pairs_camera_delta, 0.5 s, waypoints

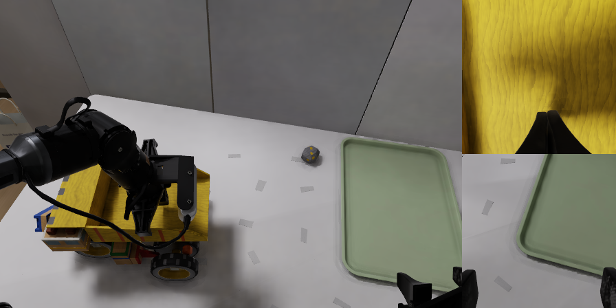R 274 170 472, -7 -11 99, 100 -8 6, 76. L -124 83 626, 16 46 87, 4 88 -48, 0. Camera 693, 0 -62 -78

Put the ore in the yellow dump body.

R: position x=-13 y=-76 z=+9 rotation rx=+0.1 ry=-0.3 rz=+0.3 grip=+2 | L: position x=-15 y=-22 z=-44 rotation rx=+3.0 ry=-2.5 rz=-11.7
